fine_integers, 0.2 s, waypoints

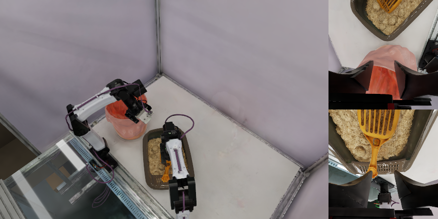R 211 -50 144, 10 5 -99, 76 -64 4, 57. L 240 210 272, 20 -36 -91, -98 -1 -22, 57. Camera -155 -346 1200, 44 42 -79, 69 -72 0
21063,-5033,14395,-28376,-13207,-1725,5717,24000,20981,27236,20707,-21356,6197,5673

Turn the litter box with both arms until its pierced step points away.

26054,-6172,15961,-28740,-13689,-3407,5738,24076,20379,25704,19692,-22513,5217,5772
